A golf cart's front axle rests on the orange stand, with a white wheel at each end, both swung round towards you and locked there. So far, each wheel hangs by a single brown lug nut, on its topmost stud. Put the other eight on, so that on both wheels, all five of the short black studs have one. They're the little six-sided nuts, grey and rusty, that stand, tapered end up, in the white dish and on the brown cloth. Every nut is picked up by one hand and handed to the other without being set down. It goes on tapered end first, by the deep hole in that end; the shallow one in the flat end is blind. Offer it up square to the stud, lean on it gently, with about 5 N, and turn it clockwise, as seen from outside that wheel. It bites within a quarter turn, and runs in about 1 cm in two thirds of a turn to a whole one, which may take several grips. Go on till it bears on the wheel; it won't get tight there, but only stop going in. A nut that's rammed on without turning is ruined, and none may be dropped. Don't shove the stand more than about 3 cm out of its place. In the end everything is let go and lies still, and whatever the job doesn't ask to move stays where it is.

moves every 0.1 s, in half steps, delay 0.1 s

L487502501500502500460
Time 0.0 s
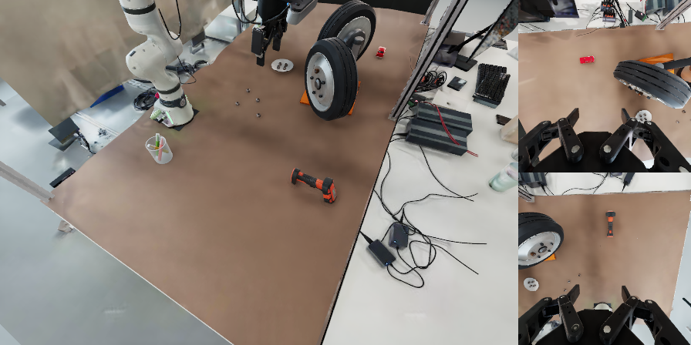C556 R502594412493600503449499414088e410551472 L635603631500600497446498416088e538549703

L473504502500506500460
L447510503500510500460
L425512505500514500460
L405516506501516498468
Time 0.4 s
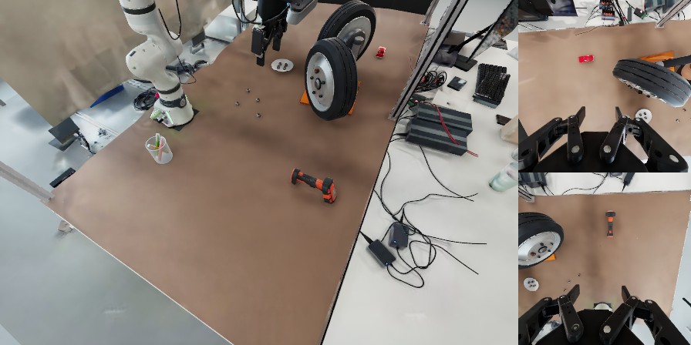C556 R502594412493600503449499414088e410551472 L632604631500600498444498417061e536549703

L394518507499516497477
L402518509497514497487
L401522510497512497500
L399526510497512497500
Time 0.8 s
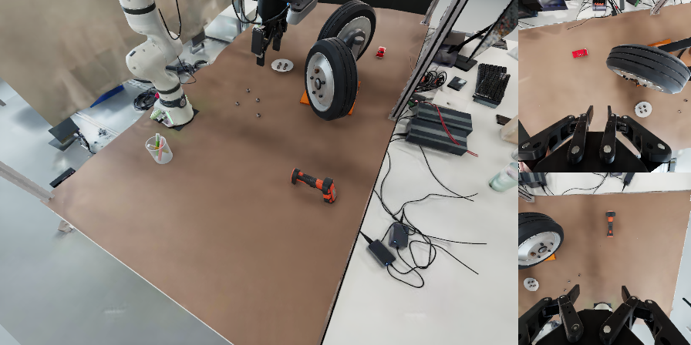C556 R502594412493600503449499414088e410551472 L619606631499600499439499421033e528547707

L396530506497512497500
L419524504495508496500
L419526504495508496500
L415530503494508498500
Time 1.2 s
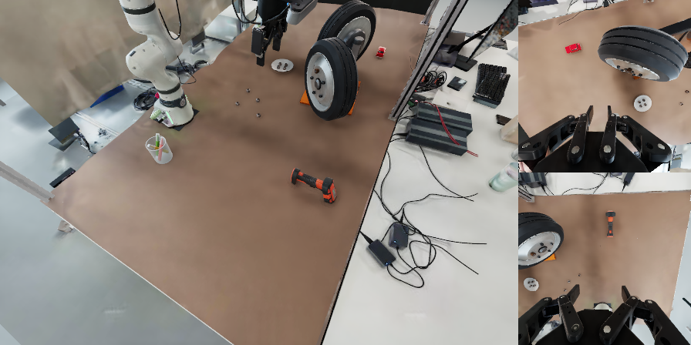C556 R502594412493600503449499414088e410551472 L607610631499600500435499424033e520546713

L406534499494508498500
L425528500496506499500
L423530500497506497500
L420532496495506496500
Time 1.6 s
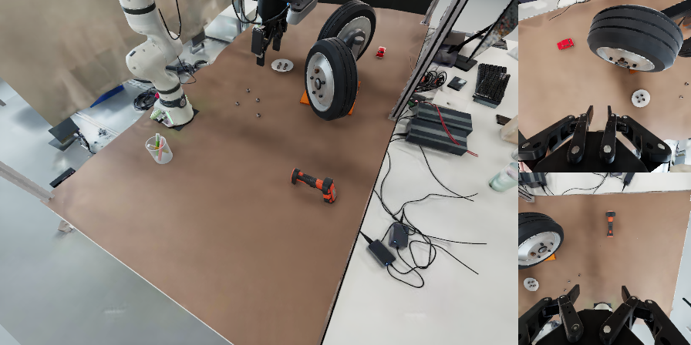C556 R502594412493600503449499414088e410551472 L596614631499600500431499427033e513546717

L410538493494506498500
L427530495494504498500
L427532495495502496500
L425536494495504496500
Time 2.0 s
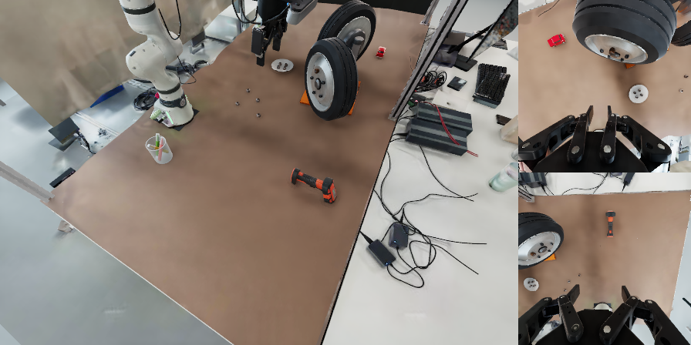C556 R502594412493600503449499414088e410551472 L585619629499600500428499430033e508547721

L414544490494504498500
L430534492
L430538492497504497500
L431542490497504497500
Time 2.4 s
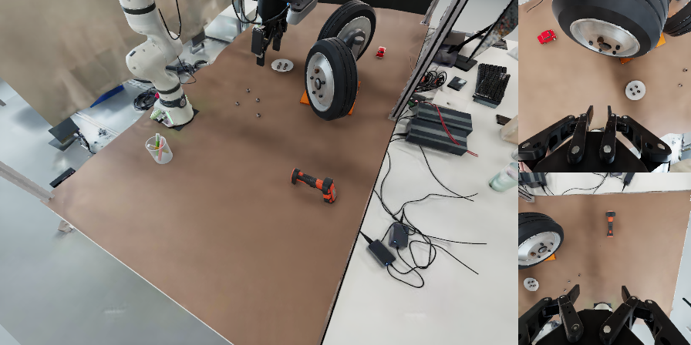C556 R502594412493600503449499414088e410551472 L575624628499600500426499433033e504548724

L422550484496504499500
L438538488494502498500
L439542486494504498500
L437546486494504498500
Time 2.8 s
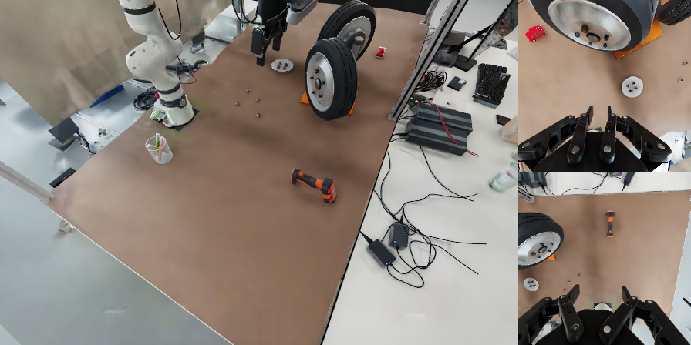C556 R502594412493600503449499414088e410551472 L565631626499600501423500436033e501548726

L428554480494504498500
L443542486
L444546484497504497500
L445550482497504497500
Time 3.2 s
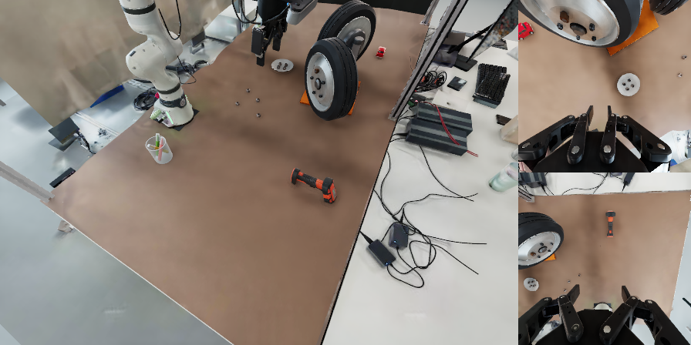C556 R502594412493600503449499414088e410551472 L557638623499600500421500439033e500549727

L436558477496506499500
L448548479
L449554478496504499500
L451560472496504499500
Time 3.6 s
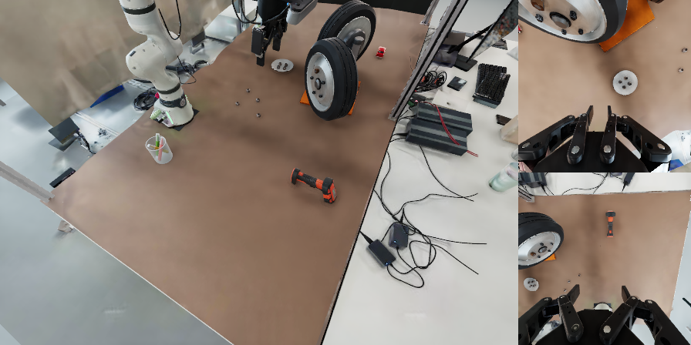C556 R502594412493600503449499414088e410551472 L549645621500600501419500442033e500549726

L444570467496504500500
L455556473
L457560472497504501500
L458564470497504501500
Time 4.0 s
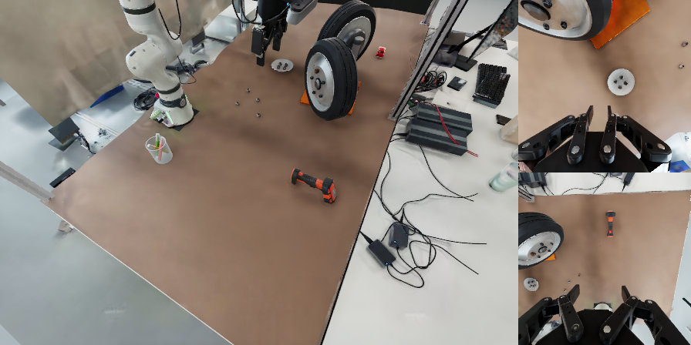C556 R502594412493600503449499414088e410551472 L542654617501600500417500445033e501548724

L452574464497506501500
L460560471
L461566469499504502500
L463570468497504501500
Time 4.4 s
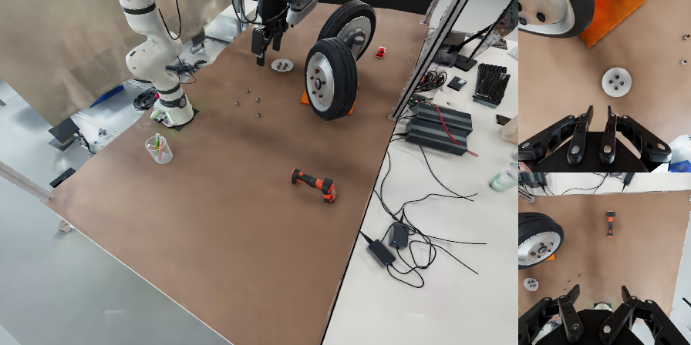C556 R502594412493600503449499414088e410551472 L537663614500600500414500448033e505547718

L462580466498506499500
L470564473
L474568473500504500500
L478574470501506498500
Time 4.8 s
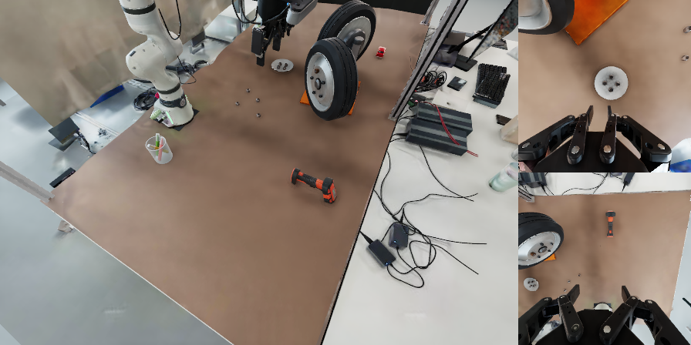C556 R502594412493600503449499414088e410551472 L532673610499600500413499451033e509547711

L476580467499506497500
L478584468498508499500
L481578471500508500500
L488566476500506500500
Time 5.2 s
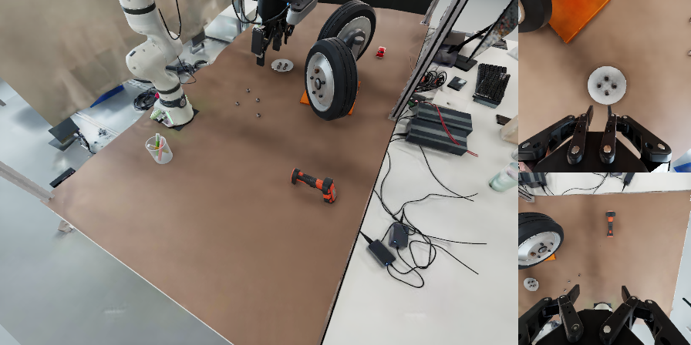C556 R502594412493600503449499414088e410551472 L528684607500600500411500455033e515547702

L494550478
L496538477497504501500
L498528478497506501500
L497522480
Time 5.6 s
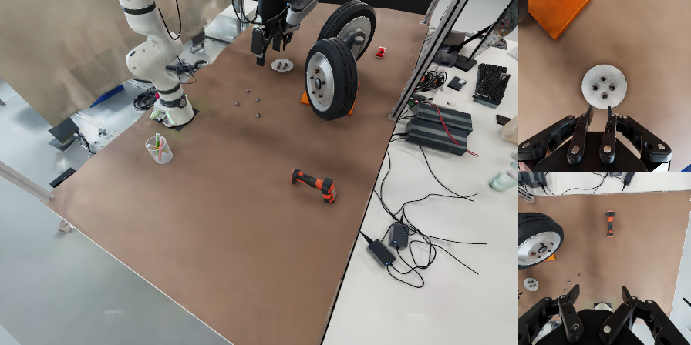C556 R502594412493600503449499414088e410551472 L527692606500600501409500458033e521549695

L499520480498504499500
L499518480
L500514483498502499500
L502514484498504499500
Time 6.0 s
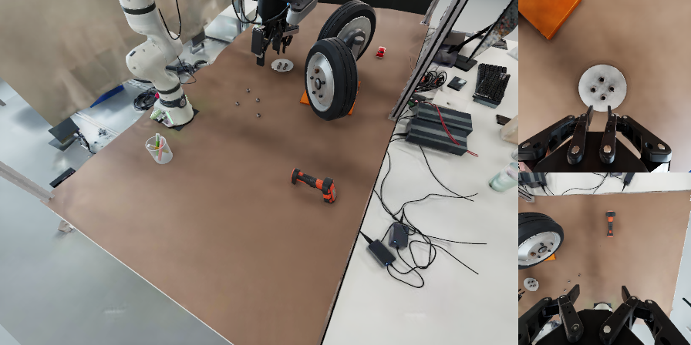C556 R502594412493600503449499414088e410551472 L526696606500600501408500460033e524550691

L504514484498506499500
L504510484
L504506484
L505502487
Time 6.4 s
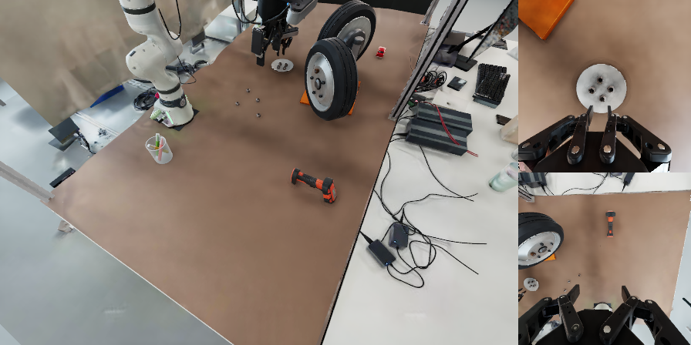C556 R502594412493600503449499414088e410551472 L526698605499600502407500463033e525550689

L505500487
L507498488
L506498490
L503500493
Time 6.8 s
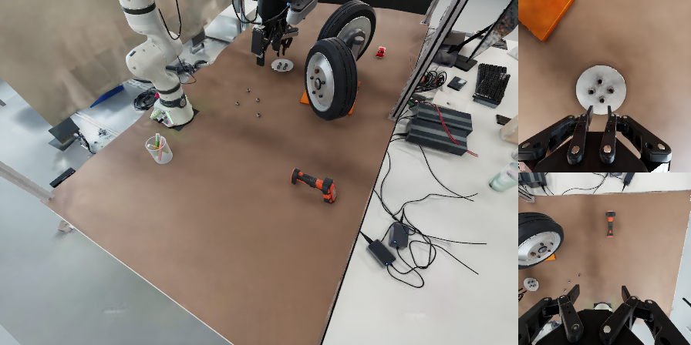C556 R502594412493600503449499414088e410551472 L526698604500600501407500463033e526551689

L501500496
hold
hold
hold
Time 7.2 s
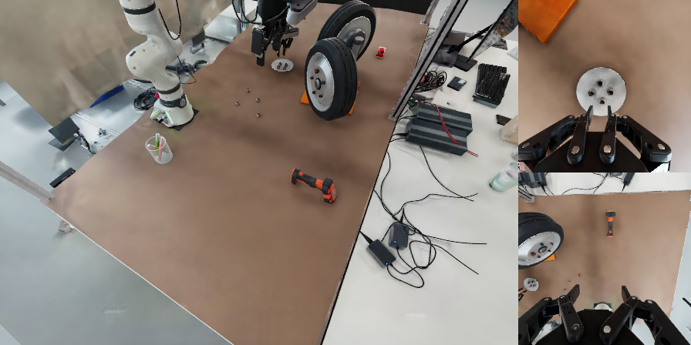C556 R502594412493600503449499414088e410551472 L527698604500600500407500463033e527551688

hold
L499508502500504500500
L499516502500510500500
L499518502500510500500
L497522503500512500500
L497526503500514500500
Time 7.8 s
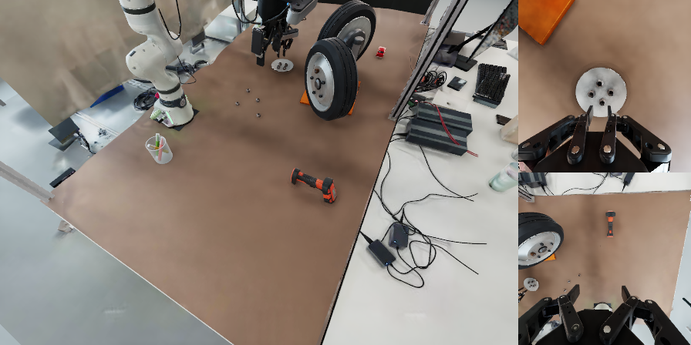C556 R502594412493600503449499414088e410551472 L527699603500600500406500466033e528551687

L497522503500512500500
L497522503499508502500
L497524503
L497520503
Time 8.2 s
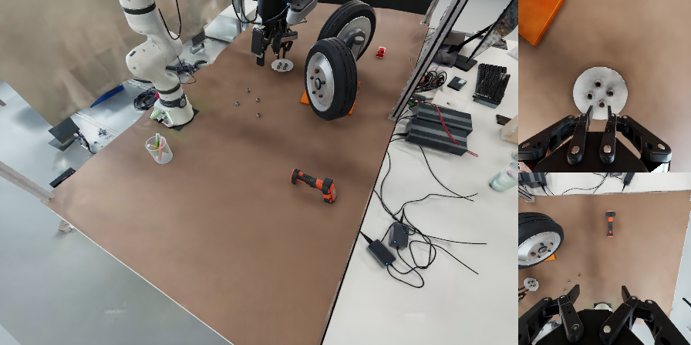C556 R502594412493600503449499414088e410551472 L527702603500600500405500470033e530553685

L497522503
L495524502
L495520502
L493522502
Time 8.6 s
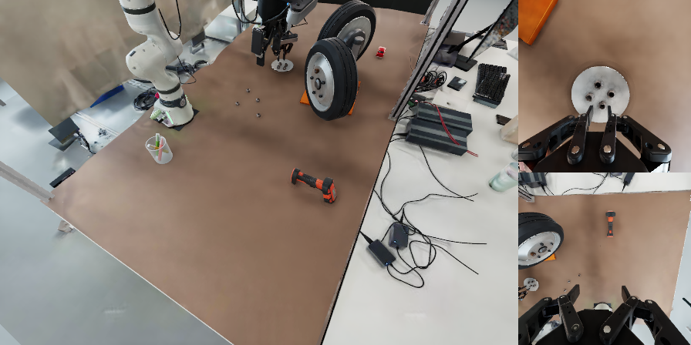C556 R502594412493600503449499414088e410551472 L527706604500600500404500471033e532554683

L494522500
L494518500
L494520498
L494520498
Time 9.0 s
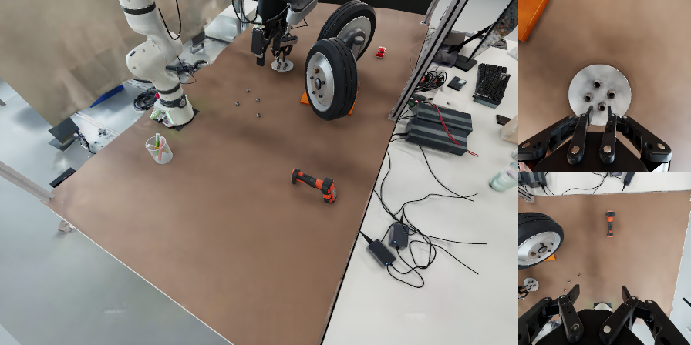C556 R502594412493600503449499414088e410551472 L527709604500600500404500471033e533555680

L494518498
L494514498
L494512498
L497510497
